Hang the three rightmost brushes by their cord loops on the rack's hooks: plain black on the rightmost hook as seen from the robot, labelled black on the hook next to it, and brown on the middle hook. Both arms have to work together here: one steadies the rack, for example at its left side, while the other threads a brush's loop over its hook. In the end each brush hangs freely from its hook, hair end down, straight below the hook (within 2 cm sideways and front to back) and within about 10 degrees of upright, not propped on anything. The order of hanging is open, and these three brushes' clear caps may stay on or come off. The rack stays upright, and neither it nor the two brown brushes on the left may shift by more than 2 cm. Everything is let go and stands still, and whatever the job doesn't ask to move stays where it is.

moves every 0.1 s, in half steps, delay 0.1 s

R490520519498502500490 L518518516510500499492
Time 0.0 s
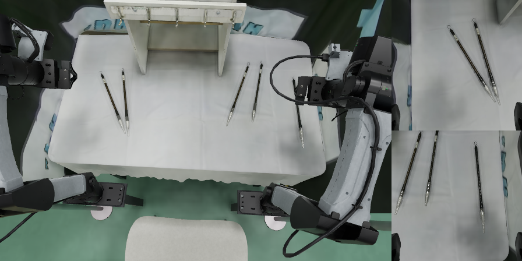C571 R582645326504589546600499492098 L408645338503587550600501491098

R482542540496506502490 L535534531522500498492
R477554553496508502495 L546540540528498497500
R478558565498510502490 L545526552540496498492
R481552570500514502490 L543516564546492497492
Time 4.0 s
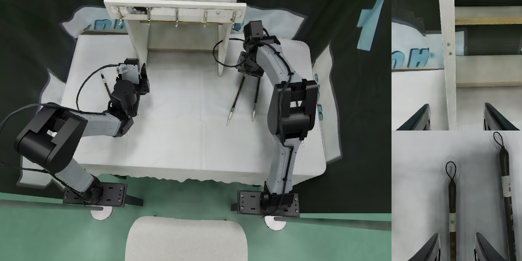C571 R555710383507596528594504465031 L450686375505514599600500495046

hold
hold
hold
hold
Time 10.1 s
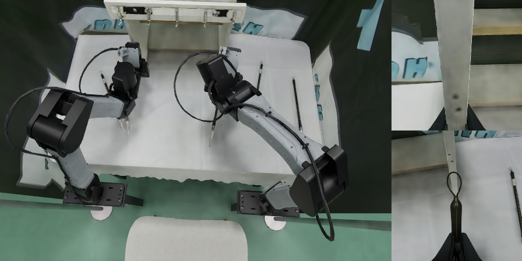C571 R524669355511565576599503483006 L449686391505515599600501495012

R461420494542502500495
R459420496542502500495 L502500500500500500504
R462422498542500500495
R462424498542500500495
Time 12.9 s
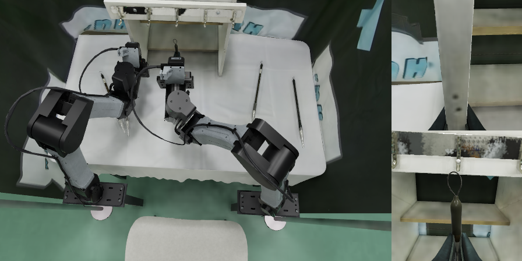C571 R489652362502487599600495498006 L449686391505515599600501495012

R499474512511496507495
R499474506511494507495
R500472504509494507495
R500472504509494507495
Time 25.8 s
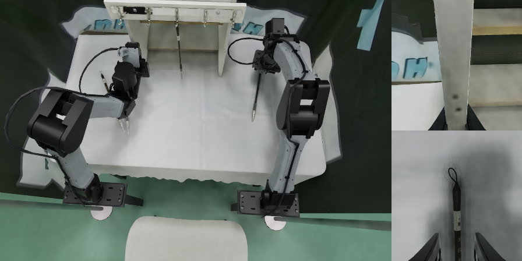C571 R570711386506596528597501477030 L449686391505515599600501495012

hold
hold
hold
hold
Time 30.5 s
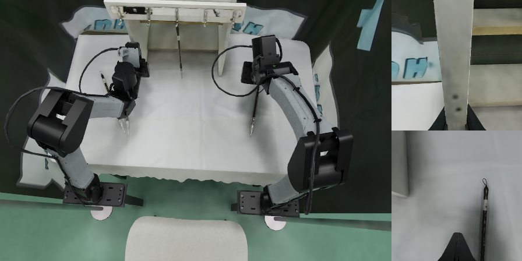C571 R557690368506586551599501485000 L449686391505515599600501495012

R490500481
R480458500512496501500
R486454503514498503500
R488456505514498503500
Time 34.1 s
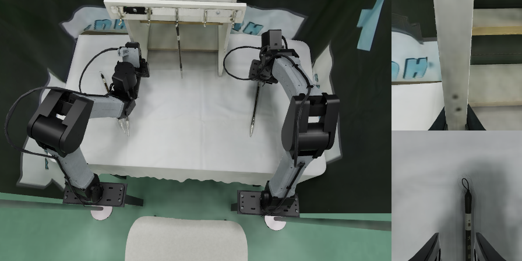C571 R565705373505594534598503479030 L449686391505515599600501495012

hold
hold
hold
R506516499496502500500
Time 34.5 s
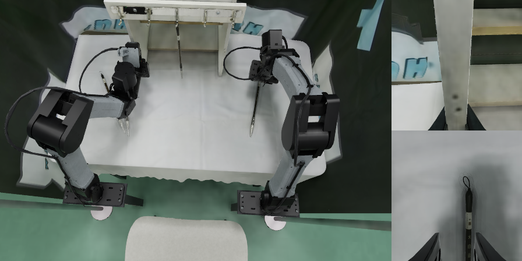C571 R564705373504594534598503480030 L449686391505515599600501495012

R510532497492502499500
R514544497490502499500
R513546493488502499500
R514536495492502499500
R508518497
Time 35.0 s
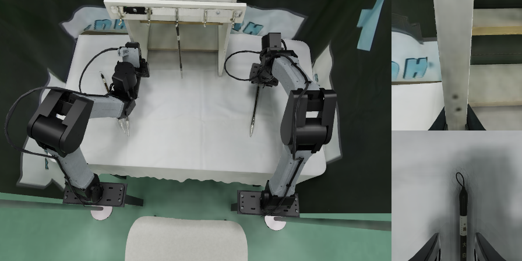C571 R566712373504596528598502479030 L449686391505515599600501495012

R504512500498500498500
R500514502498500498500
R500520502496500498500
R500520500
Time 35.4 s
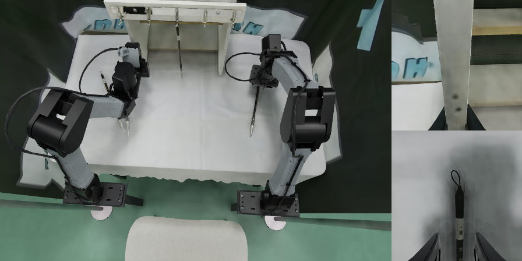C571 R567715372504597526598501479030 L449686391505515599600501495012

R500518500496500498500
R500516500
R500512500
R500508500
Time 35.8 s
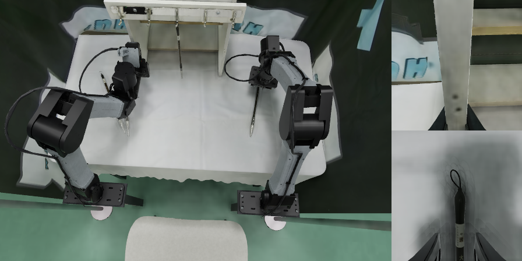C571 R567717372504597524598501479030 L449686391505515599600501495012

R500504500
R500504500
hold
R500504500
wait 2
R500504498
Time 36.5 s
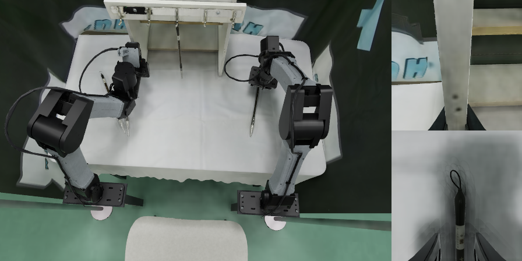C571 R567717373504597524598501479030 L449686391505515599600501495012

R500504498
R500506496
R500506496
R502504496
R502504496
R500502496
R500502496
hold
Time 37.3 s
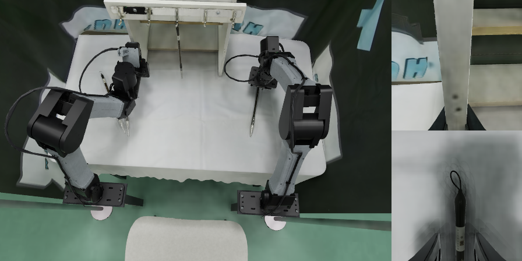C571 R567718373504597524598501479030 L449686391505515599600501495012

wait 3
R502502500498500500500
R504506500
R504504500
hold
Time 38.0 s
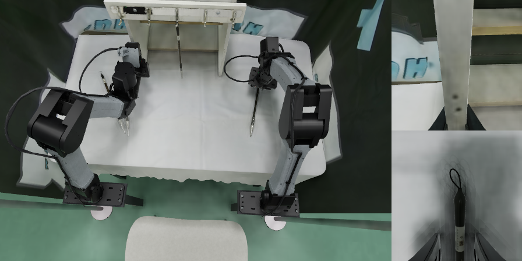C571 R567718372504597524598501479030 L449686391505515599600501495012

hold
hold
hold
R502498500500502500470
R502498500500502500470
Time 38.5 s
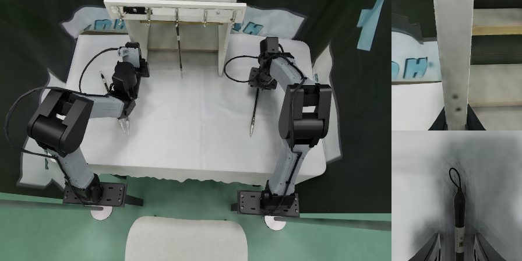C571 R567719372505597523598501479021 L449686391505515599600501495012

R502498500500502500488
R500498500498502500494
R500498500500502500494
R500498502500502500494
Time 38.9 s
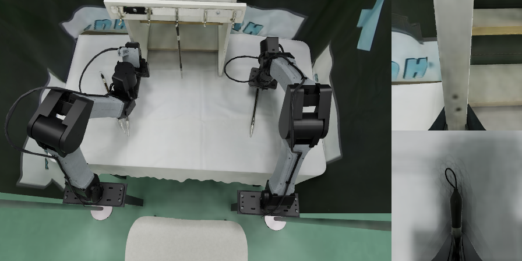C571 R567719372505597523598500479007 L449686391505515599600501495012

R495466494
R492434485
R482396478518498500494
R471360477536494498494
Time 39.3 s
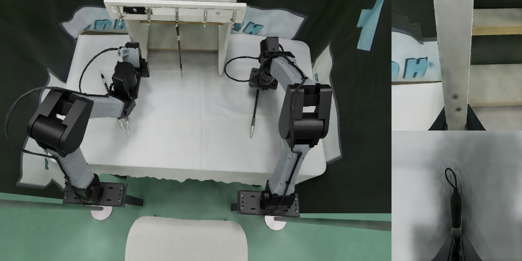C571 R567717370505598520598500478007 L449686391505515599600501495012

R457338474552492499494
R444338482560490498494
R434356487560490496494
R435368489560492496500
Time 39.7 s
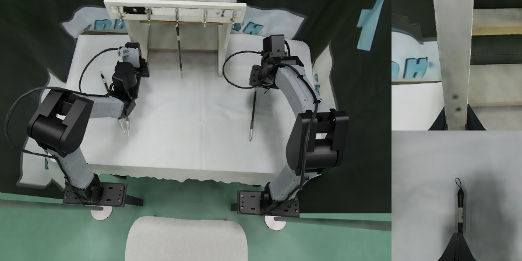C571 R560693364503590543599504484000 L449686391505515599600501495012

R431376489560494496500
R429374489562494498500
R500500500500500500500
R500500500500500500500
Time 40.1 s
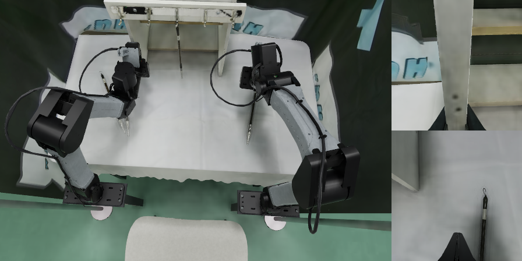C571 R550680360501580561600505492000 L449686391505515599600501495012

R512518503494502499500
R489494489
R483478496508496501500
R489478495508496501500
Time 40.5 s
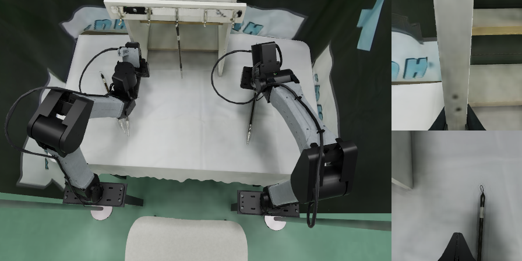C571 R552684361503583556599504489000 L449686391505515599600501495012

R492478497508498501500
R492478497508498501500
R492482497508498501500
R494490499
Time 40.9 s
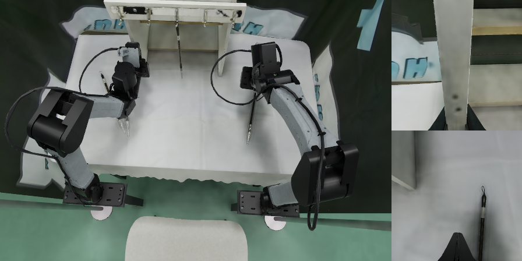C571 R551682360502582558599504490000 L449686391505515599600501495012

R498496502
R501498506
R501498506
R500500504
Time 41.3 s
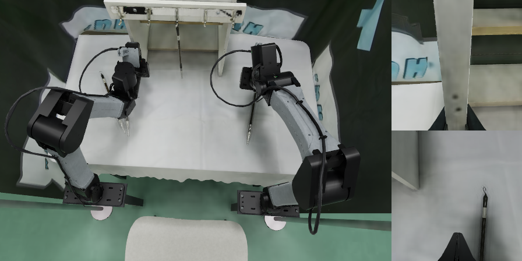C571 R551681360502581559599505491000 L449686391505515599600501495012

hold
hold
hold
hold
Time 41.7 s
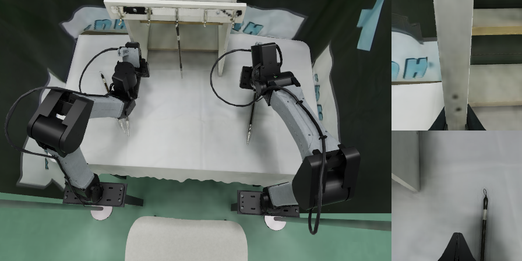C571 R551681360502580560599505490000 L449686391505515599600501495012

R515530505490502501514
R527556509480506502513
R538580514472508503510
R542592518468508503513
R538582518470508505513
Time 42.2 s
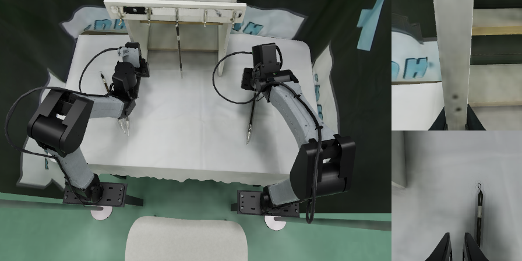C571 R555690361505585552599503486016 L449686391505515599600501495012

R530566517475506507508
R520546514481502506500
R515542509482502506500
R513538505482502506500
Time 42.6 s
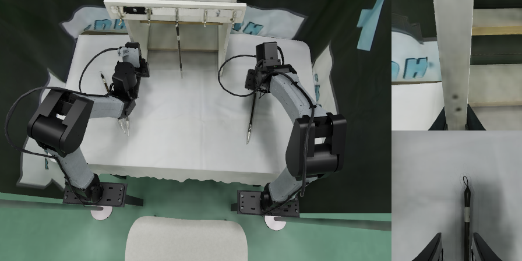C571 R560701364507591542598501481026 L449686391505515599600501495012

R510538503482502506500
R510536503482502506500
R508532499484502506500
R508526499486502505500
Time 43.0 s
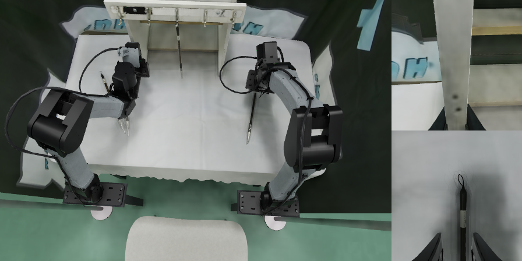C571 R562706365507593536598501479026 L449686391505515599600501495012

R508524499488502505500
R508524499488502505500
R506524501488502505500
R506522499488502505500
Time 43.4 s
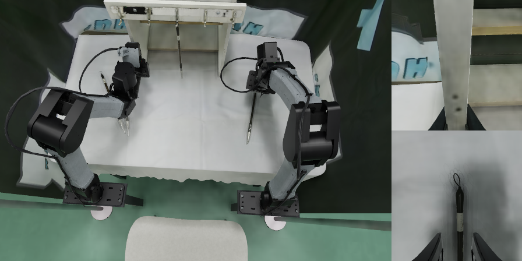C571 R563709365507594533598500478026 L449686391505515599600501495012

R504516500490502505500
R504510498490500505500
R502508498492500505500
R502508498492500505500
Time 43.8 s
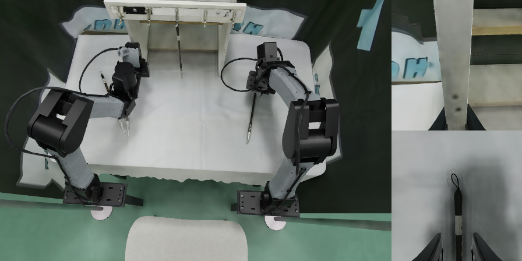C571 R563710365507595532598500478026 L449686391505515599600501495012

R502508496492500505500
R502510496492500505500
R502508496492500503500
R500506496
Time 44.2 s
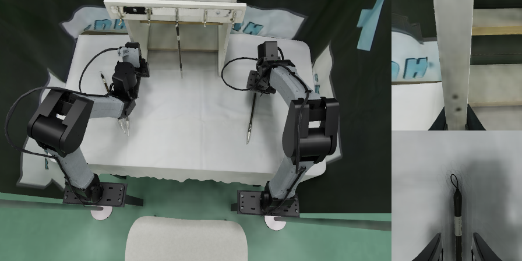C571 R564711365506595530597501478026 L449686391505515599600501495012

hold
hold
hold
hold
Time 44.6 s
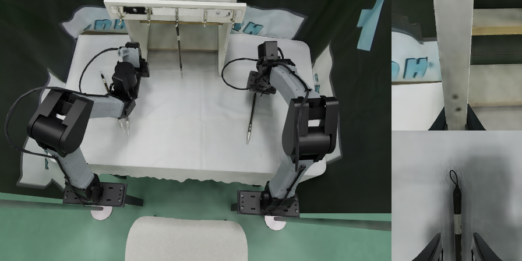C571 R564711365505596528597501478026 L449686391505515599600501495012

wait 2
R500512502
R502522502498500500500
R502526502496500500500
R502528502496500500500
R500524502496500500500
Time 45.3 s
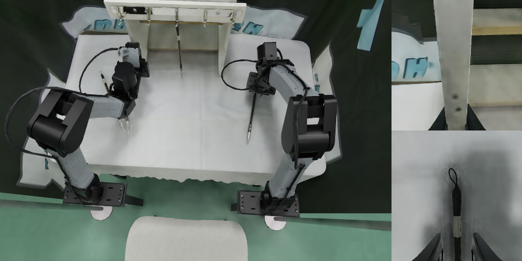C571 R564714364505596526598501478026 L449686391505515599600501495012

R500518504
R501516506500500500500
R499516506500500500500
R501516506498500500500
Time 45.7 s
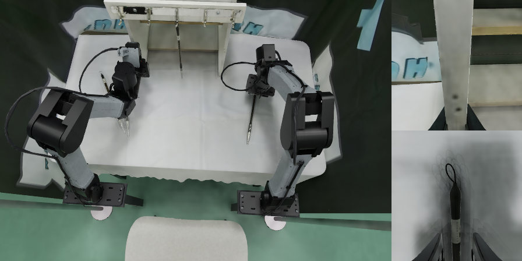C571 R564717364505597523598500478026 L449686391505515599600501495012

R501512506
R499506506
R500502504
hold
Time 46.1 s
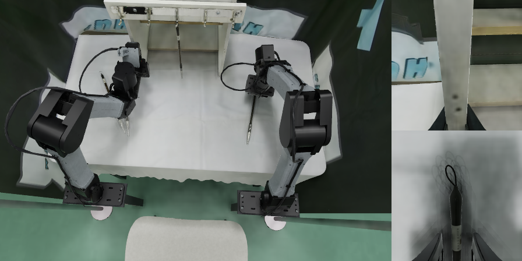C571 R564719364505597522598500478026 L449686391505515599600501495012

hold
hold
hold
hold
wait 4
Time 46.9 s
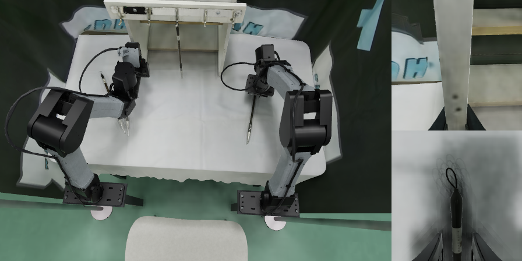C571 R564719365505597523598500478026 L449686391505515599600501495012

hold
R500504498
R500506498
R500506498
R500506498
R500506496
R500506496
R500506496
R500506496
R500506496
R500506496
R500506496
R500506496
R500506496
R500506496
R500506496498500500474
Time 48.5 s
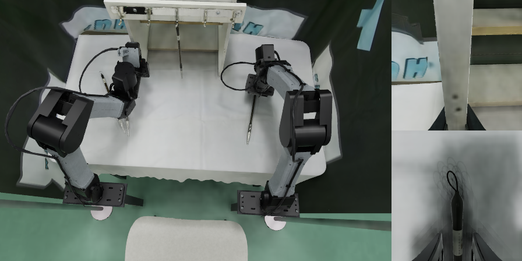C571 R564719365505597523598500478026 L449686391505515599600501495012

R500506496498500500474
R499506494496500498490
R501506492496500498495
R501506492496500498495
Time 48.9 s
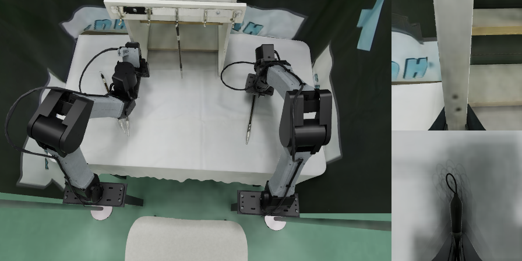C571 R564719366505597524598501478006 L449686391505515599600501495012

R499506492496500500495
R499506492
R499506492
R499506492
R501504492
R501506492
R501506492
R501506492
R501506492
R501498492
R501490492
R501478492
R501466492
R502466496
R500466500
R500468504
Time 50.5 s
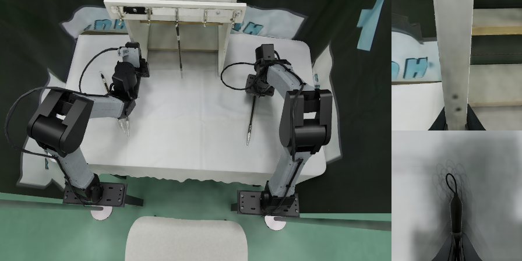C571 R564719364505598521598500478006 L449686391505515599600501495012

R501468506
R501470508
R499468508
R499470510
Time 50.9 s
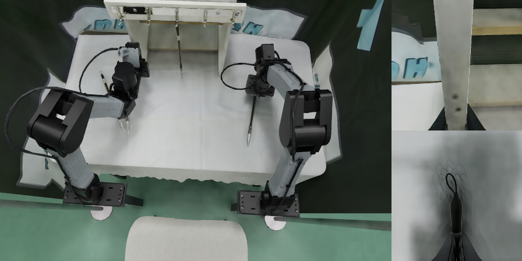C571 R564718364505598520598499478006 L449686391505515599600501495012

R499474510
R501478506
R500482504
R500484504
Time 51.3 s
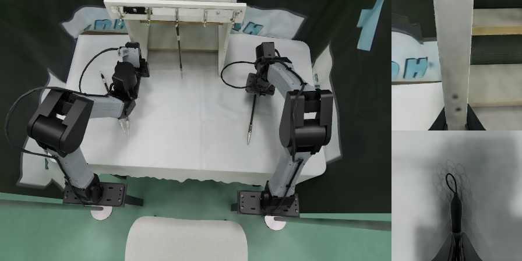C571 R564717364505598520598500478006 L449686391505515599600501495012

R500490504
hold
hold
hold
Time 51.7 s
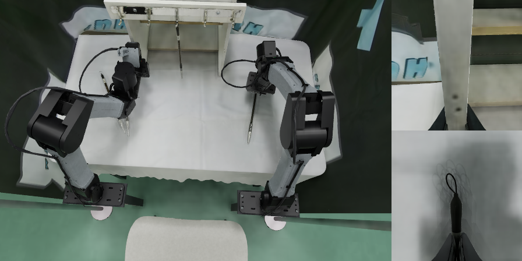C571 R564715365505597522598500478006 L449686391505515599600501495012

R496486496
R491472491
R483432488516502494495
R473396487531504489495
R462376484543506484495
R454378483546506481495
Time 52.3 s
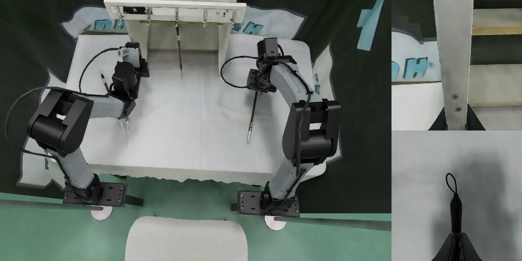C571 R560700363507594534598500479006 L449686391505515599600501495012

R453394489546510481495
R455406491544514481495
R451410493544516479495
R449408495548518479495
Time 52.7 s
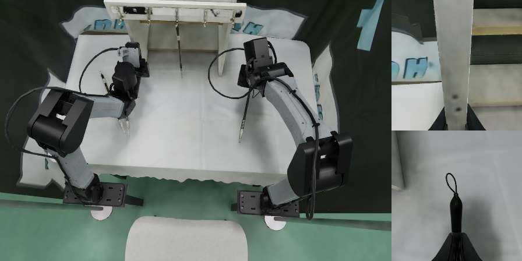C571 R551682360513584553598499479006 L449686391505515599600501495012

R445408496550518481495
R445408498552520481495
R446412501554520480495
R444412504556522480495
